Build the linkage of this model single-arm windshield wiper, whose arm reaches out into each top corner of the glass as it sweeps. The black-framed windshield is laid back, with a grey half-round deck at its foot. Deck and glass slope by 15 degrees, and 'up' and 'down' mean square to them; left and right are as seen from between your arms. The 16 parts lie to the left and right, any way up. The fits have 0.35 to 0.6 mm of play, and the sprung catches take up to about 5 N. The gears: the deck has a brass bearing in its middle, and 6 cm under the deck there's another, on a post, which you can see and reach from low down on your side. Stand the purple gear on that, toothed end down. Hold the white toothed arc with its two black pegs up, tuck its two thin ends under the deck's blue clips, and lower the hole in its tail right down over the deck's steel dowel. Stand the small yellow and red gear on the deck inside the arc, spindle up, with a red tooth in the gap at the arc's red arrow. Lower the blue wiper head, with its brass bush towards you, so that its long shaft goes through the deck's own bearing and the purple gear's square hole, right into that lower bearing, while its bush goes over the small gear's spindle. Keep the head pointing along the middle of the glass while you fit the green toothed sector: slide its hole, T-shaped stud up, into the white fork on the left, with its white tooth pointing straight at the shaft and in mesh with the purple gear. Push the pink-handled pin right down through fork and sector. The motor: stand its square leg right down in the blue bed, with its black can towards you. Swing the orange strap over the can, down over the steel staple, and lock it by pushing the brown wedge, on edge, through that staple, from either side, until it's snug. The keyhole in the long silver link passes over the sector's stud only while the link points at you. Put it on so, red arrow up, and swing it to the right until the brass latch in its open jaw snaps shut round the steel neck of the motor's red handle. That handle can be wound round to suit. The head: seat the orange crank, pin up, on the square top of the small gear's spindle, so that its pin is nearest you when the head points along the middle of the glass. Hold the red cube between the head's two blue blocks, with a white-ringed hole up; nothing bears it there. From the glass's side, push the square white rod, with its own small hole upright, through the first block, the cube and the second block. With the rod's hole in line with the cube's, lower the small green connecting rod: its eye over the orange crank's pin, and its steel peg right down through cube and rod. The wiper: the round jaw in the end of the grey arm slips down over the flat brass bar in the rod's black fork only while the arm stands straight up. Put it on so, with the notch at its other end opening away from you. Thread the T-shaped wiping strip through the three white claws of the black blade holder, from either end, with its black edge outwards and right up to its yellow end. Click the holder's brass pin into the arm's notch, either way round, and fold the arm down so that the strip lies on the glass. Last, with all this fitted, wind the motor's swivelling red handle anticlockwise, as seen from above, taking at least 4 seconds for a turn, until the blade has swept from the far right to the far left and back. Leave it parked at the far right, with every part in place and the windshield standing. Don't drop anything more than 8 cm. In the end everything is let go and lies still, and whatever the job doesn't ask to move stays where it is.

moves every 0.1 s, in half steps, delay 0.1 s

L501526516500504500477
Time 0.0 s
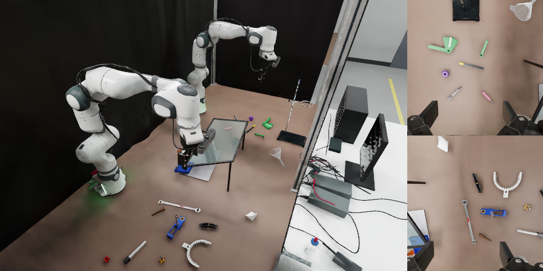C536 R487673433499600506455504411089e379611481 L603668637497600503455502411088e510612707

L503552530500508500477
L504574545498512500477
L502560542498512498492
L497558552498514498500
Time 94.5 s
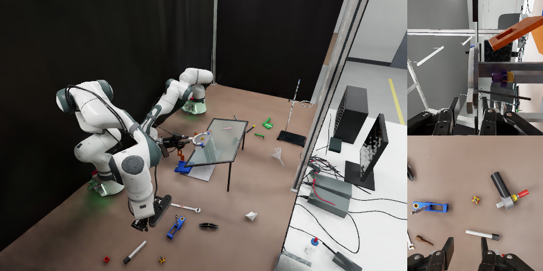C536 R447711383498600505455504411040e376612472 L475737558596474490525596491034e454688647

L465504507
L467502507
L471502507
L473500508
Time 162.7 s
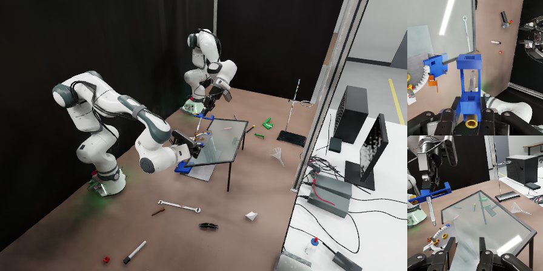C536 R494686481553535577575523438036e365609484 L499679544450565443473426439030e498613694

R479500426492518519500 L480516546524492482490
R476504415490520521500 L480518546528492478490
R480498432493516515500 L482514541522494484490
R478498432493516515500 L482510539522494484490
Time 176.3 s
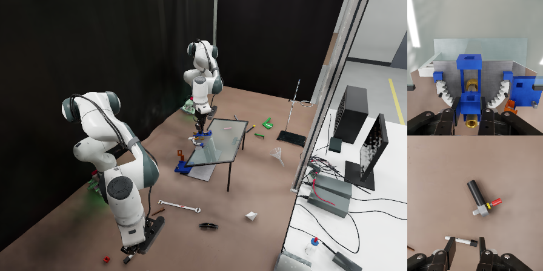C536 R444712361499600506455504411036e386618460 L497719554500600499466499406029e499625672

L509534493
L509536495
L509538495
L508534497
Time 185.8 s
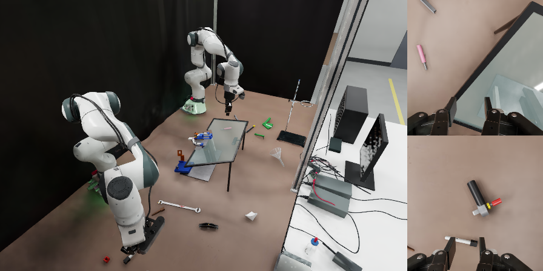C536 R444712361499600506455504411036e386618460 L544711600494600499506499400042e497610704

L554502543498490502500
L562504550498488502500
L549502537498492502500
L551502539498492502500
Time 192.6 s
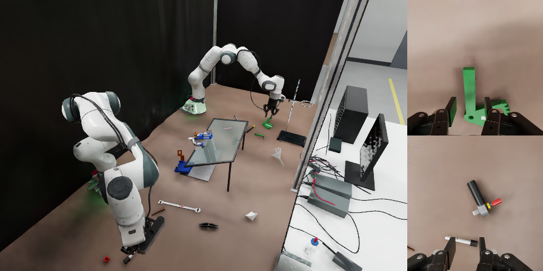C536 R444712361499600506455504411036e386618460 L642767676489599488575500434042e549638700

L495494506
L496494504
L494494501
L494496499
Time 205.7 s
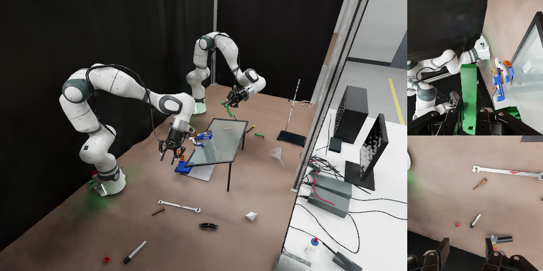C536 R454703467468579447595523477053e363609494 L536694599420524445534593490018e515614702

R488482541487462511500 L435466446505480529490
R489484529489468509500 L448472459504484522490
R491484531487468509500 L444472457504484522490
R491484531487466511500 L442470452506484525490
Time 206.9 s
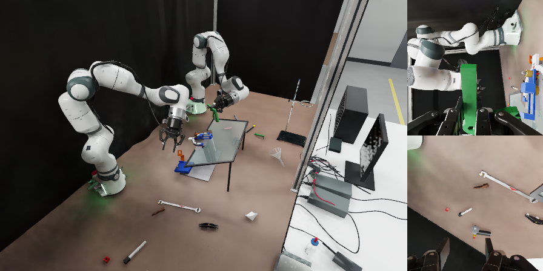C536 R454700486480571432594534508053e362609497 L513691581428503431508600496018e507612701

R500494502489484505500 L486472483503494510490
R502494502489484505500 L488474483503494510490
R502492502489484505500 L486472481503494510490
R502492502490486503500 L486472481503494510490
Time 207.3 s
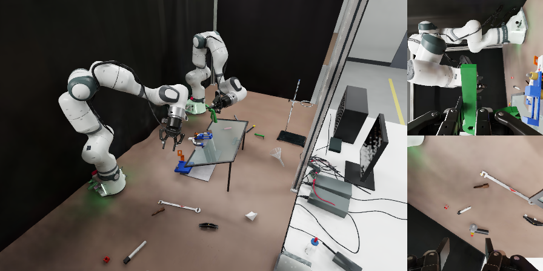C536 R454700488481570431593536511053e362609497 L510690579429500429504600496018e506612701

R502492498492488503500 L489472485503496508490
R503492494492490503500 L493472489501496508490
R503492490492490501500 L499472492501498506490
R503492490492492501500 L501472494501498506490
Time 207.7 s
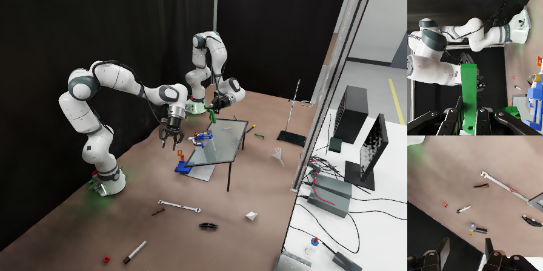C536 R454700489482569430592537513053e362609497 L508690577430499428503600496018e506612700

R503492490492492501500 L501472494
R503492490492492501500 L501472494
R501494494494492501500 L500476496
R500498496496494502500 L500482498
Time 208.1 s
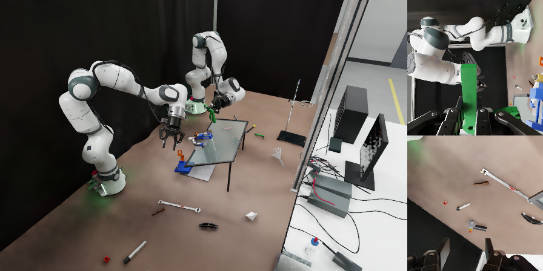C536 R454699488484567428592537514053e362609497 L508689577431498428501600497018e505612701

R498500496 L502490498
R496502496
R498502496 L504504500
R498500498 L504504500
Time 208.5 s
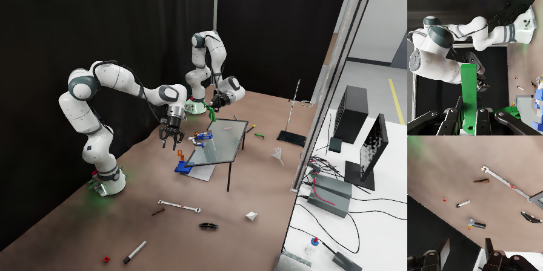C536 R454699488485566426591538515053e362609497 L508686577431498428500600497018e504612702

L502504500
L500504500
hold
hold
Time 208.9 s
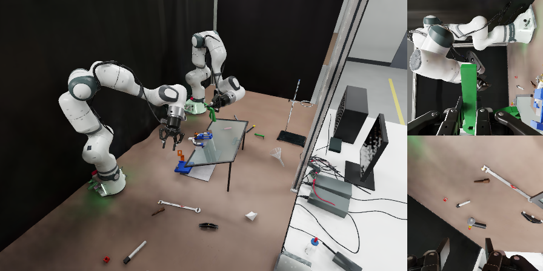C536 R454699488485566426591538515053e362609497 L508686577431498428500600497018e504612702

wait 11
R503498530497486506500
R505496559493472511500
R505496557491474509500
R507494573487468513500
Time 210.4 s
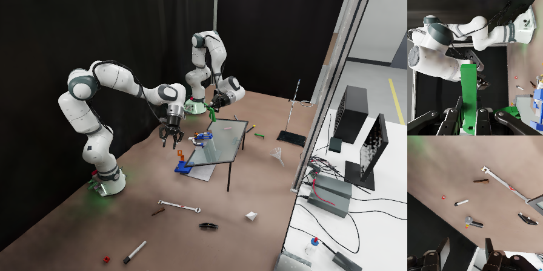C536 R454699491488565425589540521053e361609497 L508687577431498428500600497018e504612702

R509492577482464516500
R511496559487474515500
R514496570484470517500
R519494578482466518500
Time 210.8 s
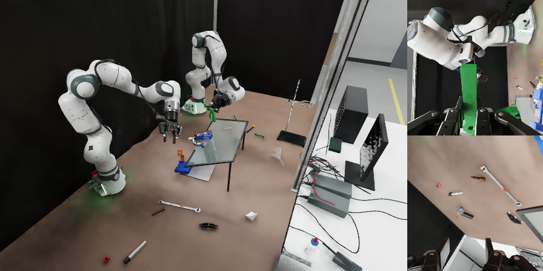C536 R454697501499561420582546534053e361609499 L508687577431498428500600497018e505612702

R521492594478462520500
R522494606478458522500
R522496610476458522500
R524496609476458522500
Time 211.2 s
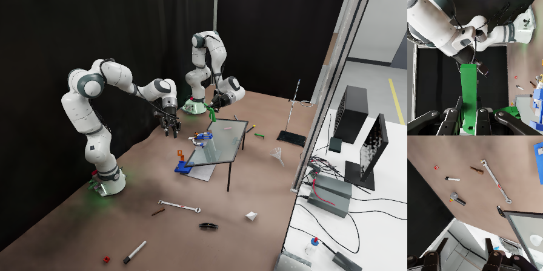C536 R456695513512553416569556546053e365610501 L508687577431498428500600497018e505612702

R524496607474458520500
R525496605474458520500
R525496605474458520500
R524498607474458520500
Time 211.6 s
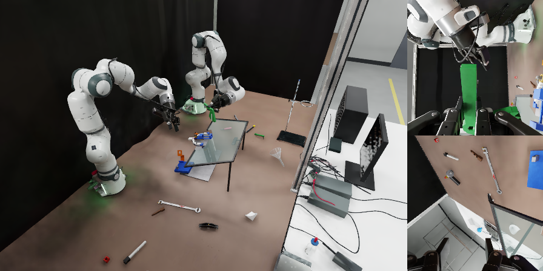C536 R458693527529544415552568552053e370611504 L508687577431498428500600497018e505612702

R525498605472460518500
R525498605472460518500
R526500605472460516500
R527500603472460516500
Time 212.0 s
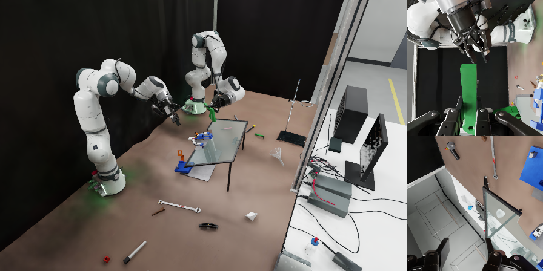C536 R461691541546535418533579552053e375612508 L508687577431498428500600497018e505612701

R527500601471460513500
R527500601471462511500
R527502599469462511500
R527504597469462509500
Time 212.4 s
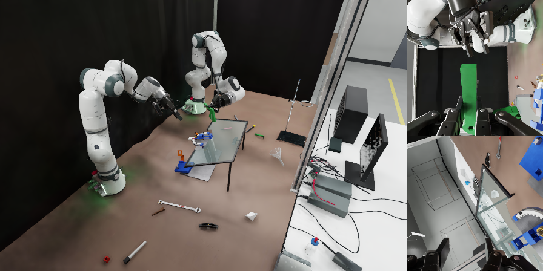C536 R465689555563526426517588545053e379614512 L508687577431498428500600497018e505612701

R529504595469462509500
R532504593469462507500
R536504592469462505500
R538508590469460505500
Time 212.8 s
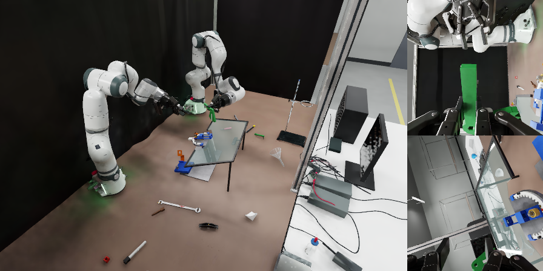C536 R470687568577515438506595531053e382616515 L508687577431498428500600497018e505612701

R540510586470460503500
R541512580468460503500
R541512576468460501500
R543512574468458499500
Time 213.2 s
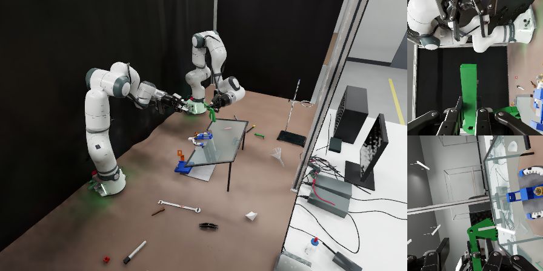C536 R476685580589506454501599515053e384617516 L508687577431498428500600497018e505612701

R553512561472464499500
R556514545478472500500
R557514531484478503500
R544514520490486503500
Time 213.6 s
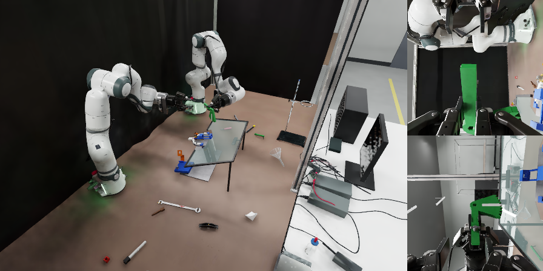C536 R482685589596499471501600500053e385617516 L508687577431498428500600497018e505612701

R539514510496492504500
R534514505
R532514503
R532514503
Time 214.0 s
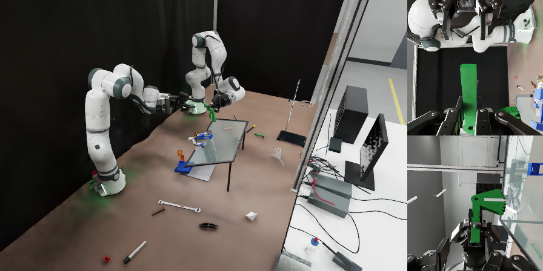C536 R487685590597498475500600496053e386617515 L508687577431498428500600497018e505612701

R532514503
R532514503
R532514505
R530514507
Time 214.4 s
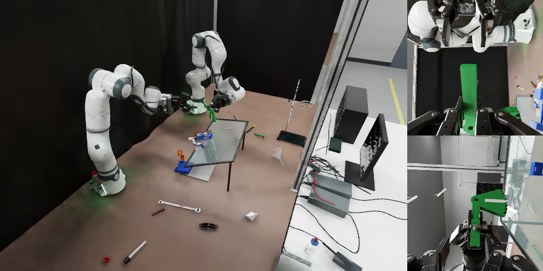C536 R490685589597498476501600495053e387617515 L508687577431498428500600497018e505612701

R525514508
R521514510
R517514512
R517514512
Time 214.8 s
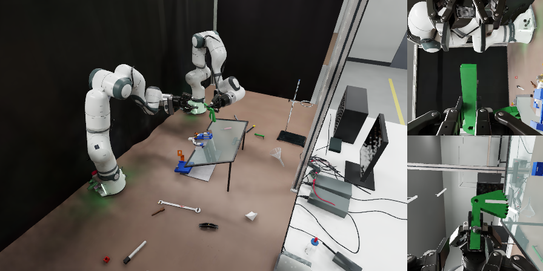C536 R492685588597498476501600495053e387617515 L508687577431498428500600497018e505612701

R515514511
R511514509
R505510507
R500506504
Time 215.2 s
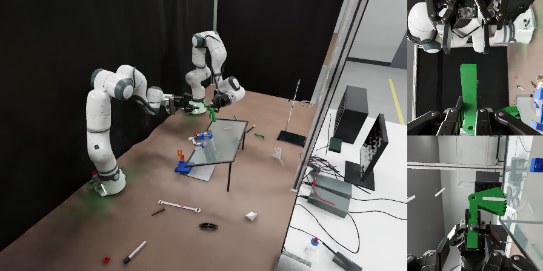C536 R494686589597500476499600496053e389618515 L508687577431498428500600497018e505612701

R496500502
R494496499
R494494497
R496494496
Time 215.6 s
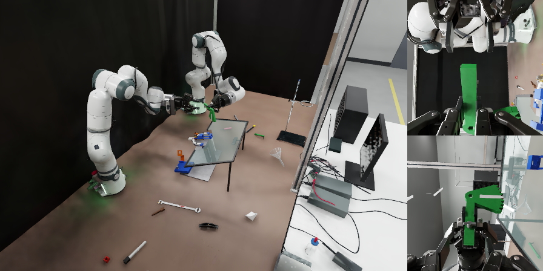C536 R494687590597501476499600497053e390618515 L508687577431498428500600497018e505612701

R497494494
R499494494
R499496494
R496496496
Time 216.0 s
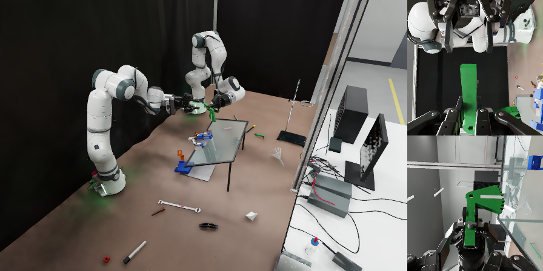C536 R494687590597500476499600497053e390618515 L508687577431498428500600497018e505612701

R496498498
R518498496503504494500
R537498493505508490500
R539502496507508493500
R544510500506506497500
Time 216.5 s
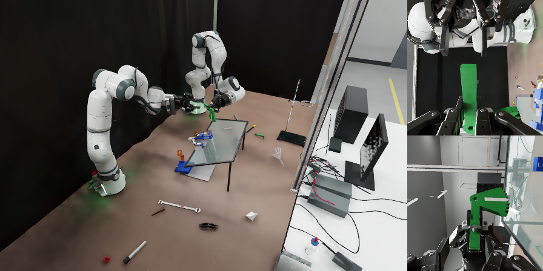C536 R495685588597497474502600497053e391619516 L508687577431498428500600497018e505612701

R544516502504504498500
R542514502
R538514500
R534512501
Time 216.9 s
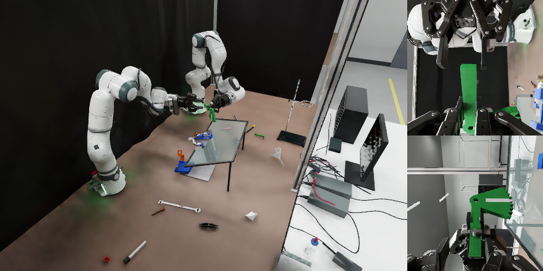C536 R500685587596496472504600498053e394620516 L508687577431498428500600497018e505612701

R532512503
R528512505
R528514505
R530516505
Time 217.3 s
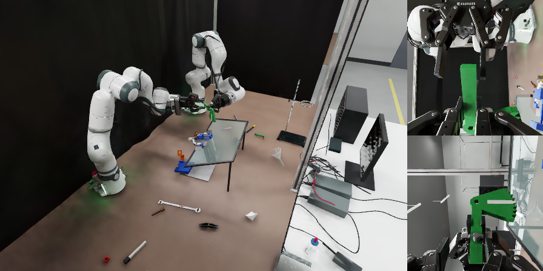C536 R503684586596495471505600499053e395621516 L508687577431498428500600497018e505612701

R528516505
R524516506
R519516510
R515516511
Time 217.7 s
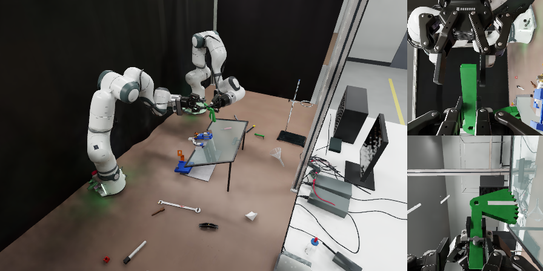C536 R505684585596495471505600499053e396621516 L508687577431498428500600497018e505612701

R513516511
R511514509
R507510507
R503506506
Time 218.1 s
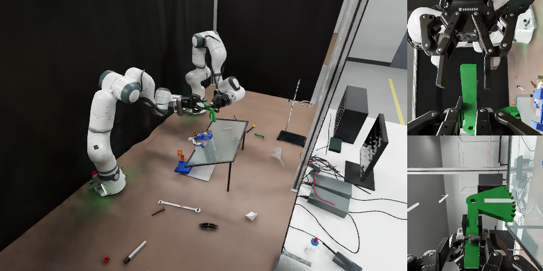C536 R507686586596496472504600499053e397622516 L508687577431498428500600497018e505612701

R500500504
R496498504
R496496502
R496496500
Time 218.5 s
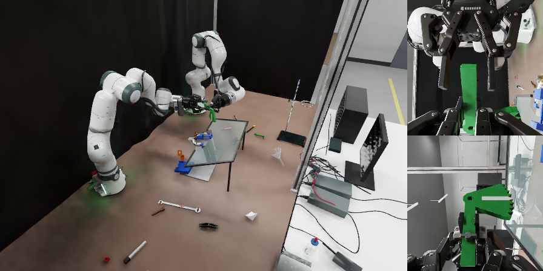C536 R507687587596497472503600499053e398622517 L508687577431498428500600497018e505612701

R498496496
R498496496
R498496496
R498496496
R498496496
R498496496
R498496496
R498496496
R498496496
R496496496
R496498498
R496500498
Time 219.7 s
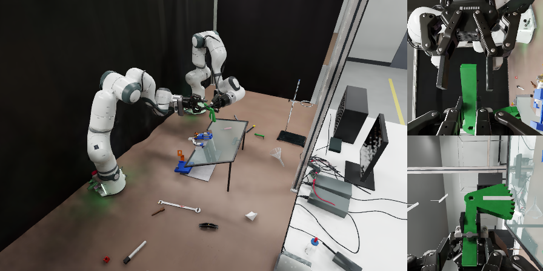C536 R507686587596496472504600500053e398622517 L508687577431498428500600497018e505612701

R496502498
R496504498
R496504498
R496504498
R496504498
R498502498
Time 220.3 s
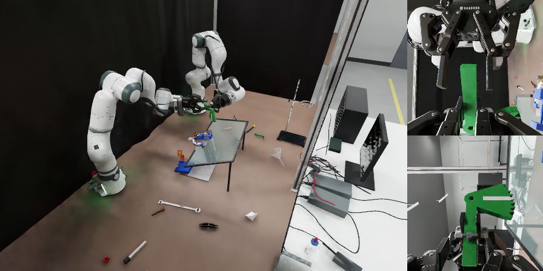C536 R507686587596496472504600499053e398622517 L508687577431498428500600497018e505612701

hold
hold
R498498498502502500460
R498500498502502500460
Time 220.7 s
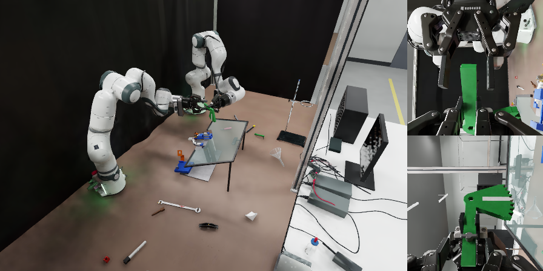C536 R507686587596496472504600499052e398622517 L508687577431498428500600497018e505612701

R500500498502502500460
R500502500502500500463
R500500500502502500478
R500498500502502500482 L502506500
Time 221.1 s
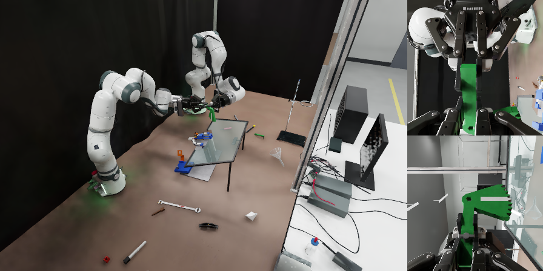C536 R507687587596496472504600499019e397622517 L508686577431497428500600496018e505612701

R500498500502502500482 L502506500
R500498500502502500482 L502506500
L502506500
L502506500
L502504500
L502504500
L504504500
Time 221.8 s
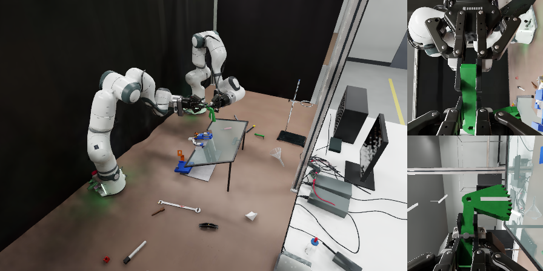C536 R507687586596497471503600500019e397622517 L508686576431497428499600497018e505612701

L504504500
L504504500
L504504500
L504504500
L504504500
L504504500
L504504500
L504504500500498498526
L504504500500498498526
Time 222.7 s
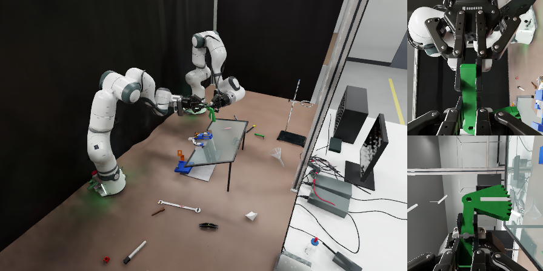C536 R507687586596497471503600500019e397622517 L508686576431497428499600497018e505612701

L502504500500498498526
R502502504 L500502502500500498518
R501512506 L496498502498502500505
R502514504 L494496501
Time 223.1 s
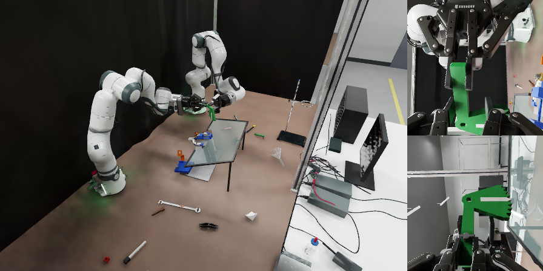C536 R507685586595495470505600501019e397622517 L509687576431499427500600498044e505612701

R502514504 L494496501
R502514504 L494496501
R502512504 L494496501
R500508502 L496496502
L496498502
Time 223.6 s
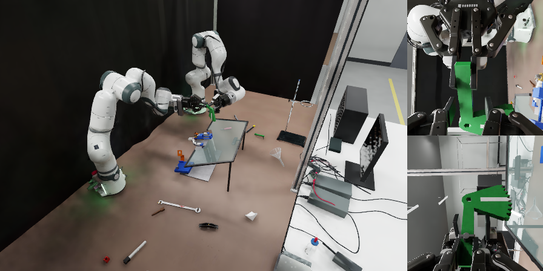C536 R507686587595497470504600501019e398622517 L509687576431498427500600497044e505612701

hold
L514500517
L527502529
R502496498 L537502538
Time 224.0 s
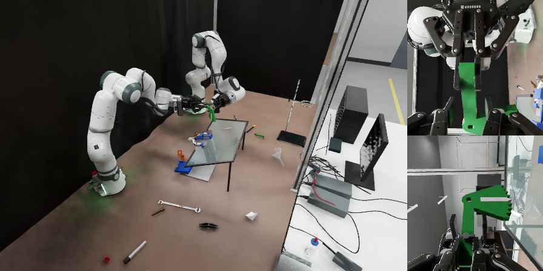C536 R507687587596497471503600500019e398623517 L509687577431498428500600497044e505612701

R502496498 L533502533
R502496498 L529500531
R502496498 L522500528
R502496498 L520500526
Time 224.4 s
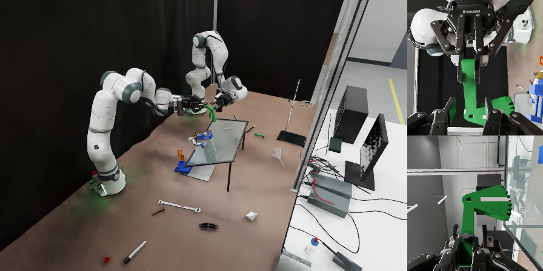C536 R507687587596497471503600500019e398623517 L513687581431497428500600496044e506612702

L520500526
L518500524
R500496502 L518500524
R500496502 L516498524
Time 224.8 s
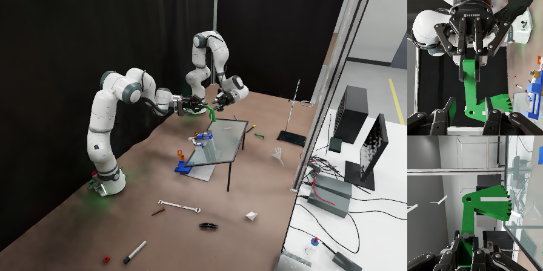C536 R507687586595497470503600500019e398623517 L516687583431497428500600496044e507612703

R500496502 L516498524
R500496500 L512498519
L509498515
L505498512
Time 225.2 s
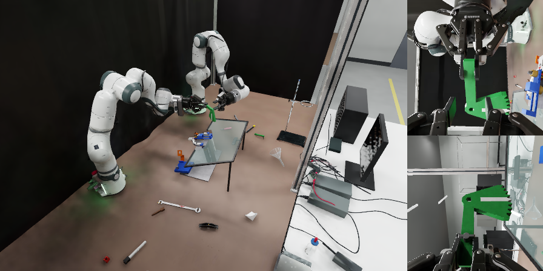C536 R507687587596497471503600500019e398623517 L518687585431497428500600496044e507612703

L503498510
L501498510
L501496508
L499496506
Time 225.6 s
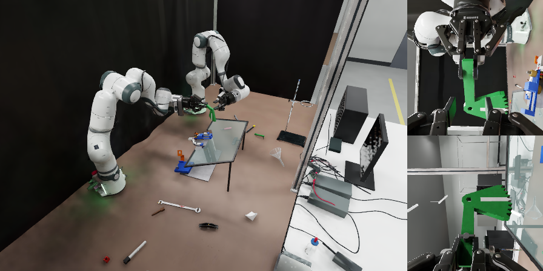C536 R507686587596497471504600500019e398622517 L518688586430497428500600497044e507612703

L500496504
hold
hold
hold
